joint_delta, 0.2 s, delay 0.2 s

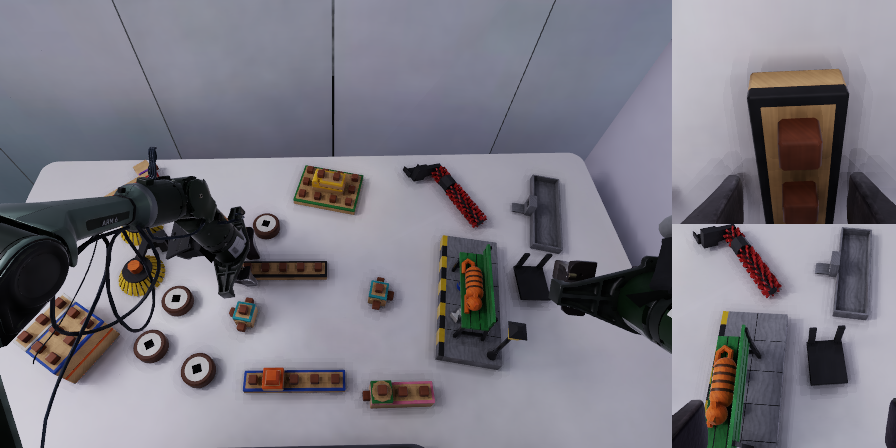R joints -6 38 -41 1 52 -1, 208 -328 285, 70 -6 -72, -10 -100 -1, 77. L joints -18 121 -74 -20 41 -95, 362 115 21, 1 -27 -96, 100 -1 2, 47. Camera 2 -33 704, 55 -1 -83, -2 -100 0

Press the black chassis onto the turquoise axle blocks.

R500500500500500500501 L499501514495487511454
